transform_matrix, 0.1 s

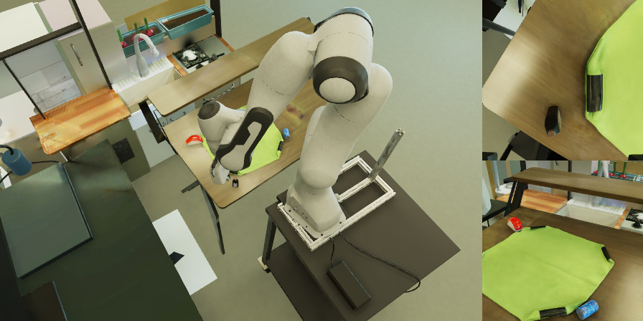R 198 185 112, -17 -14 -98, 63 -78 0, 78. Camera -366 498 1203, 44 -28 -85, -53 -85 0
matrix: 0.758 0.631 -0.169 0.198 0.615 -0.776 -0.139 0.185 -0.219 0.002 -0.976 0.112; gripper: 0.078

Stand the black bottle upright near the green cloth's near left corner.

matrix: 0.716 0.674 -0.182 0.174 0.653 -0.739 -0.167 0.189 -0.247 0.001 -0.969 0.089
